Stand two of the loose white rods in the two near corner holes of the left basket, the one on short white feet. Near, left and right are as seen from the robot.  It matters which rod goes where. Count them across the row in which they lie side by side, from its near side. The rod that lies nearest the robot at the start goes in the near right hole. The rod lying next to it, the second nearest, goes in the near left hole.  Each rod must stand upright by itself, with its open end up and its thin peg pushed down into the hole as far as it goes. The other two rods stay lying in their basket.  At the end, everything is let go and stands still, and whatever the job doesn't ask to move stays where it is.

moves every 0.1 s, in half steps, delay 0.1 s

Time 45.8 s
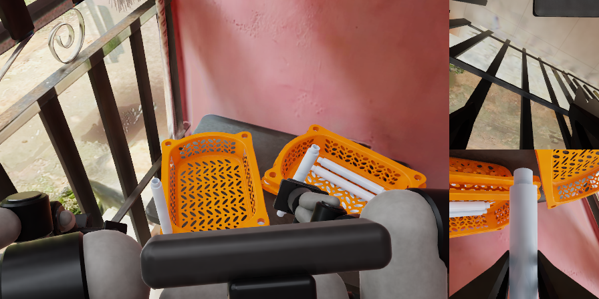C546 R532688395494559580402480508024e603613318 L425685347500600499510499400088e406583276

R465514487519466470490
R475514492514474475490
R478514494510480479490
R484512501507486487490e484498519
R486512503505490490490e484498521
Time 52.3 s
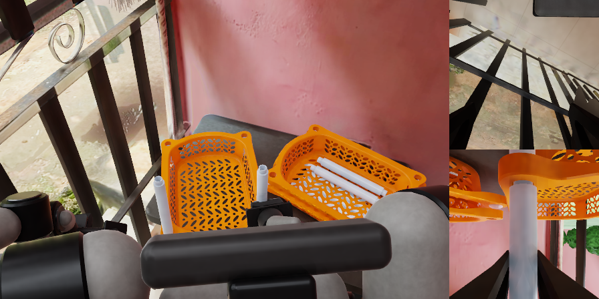C546 R517702398487551585401503483024e590622332 L425685347500600499510499400088e406583276

hold
hold
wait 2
R500500500500500500528
R500500500500500500528
R500500500500500500525
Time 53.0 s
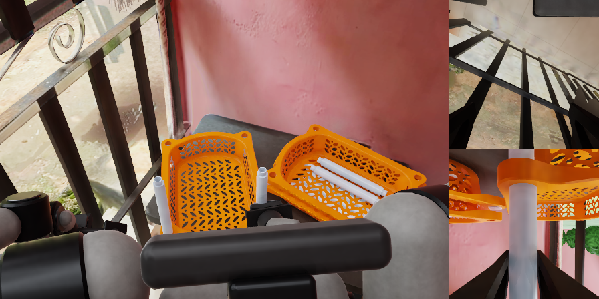C546 R517703398486551585402503483035e590622333 L425685347500600499510499400088e406583276

R498500500500500500506
hold
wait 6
R503494490
R504488480
R510476459
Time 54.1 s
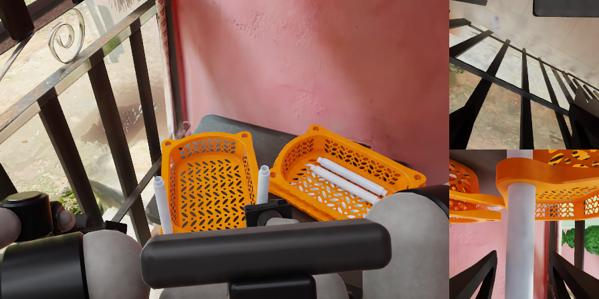C546 R516703397486551585402503482050e590621333 L425685347500600499510499400088e406583276

R515466447
R517464449
R515468461
R512480481e502474496
R508490495e498484502
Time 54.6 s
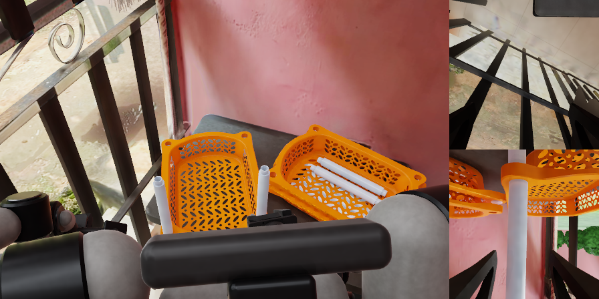C546 R518696384485551584402502482050e594616329 L425685347500600499510499400088e406583276

R504494504
R502498502
hold
R502498502
R502496502
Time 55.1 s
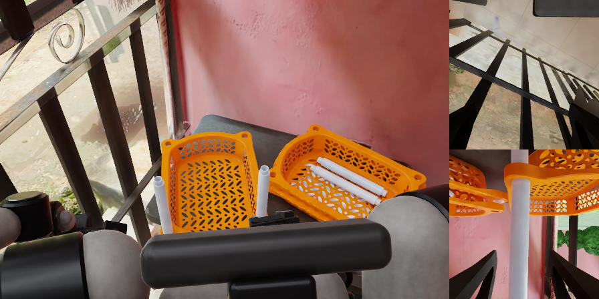C546 R519696384486551585402503482050e594614329 L425685347500600499510499400088e406583276

R502498502
hold
hold
hold
hold
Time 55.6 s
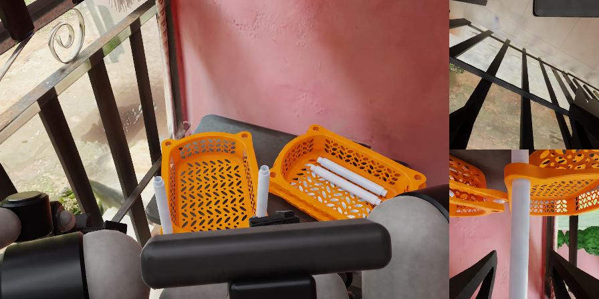C546 R519696384486551585402503482050e594614329 L425685347500600499510499400088e406583276

hold
hold
hold
hold
hold
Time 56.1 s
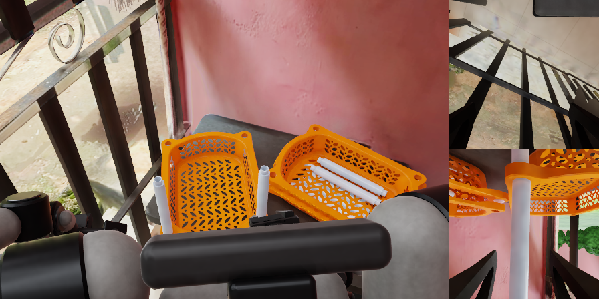C546 R519696384486551585402503482050e594614329 L425685347500600499510499400088e406583276

done
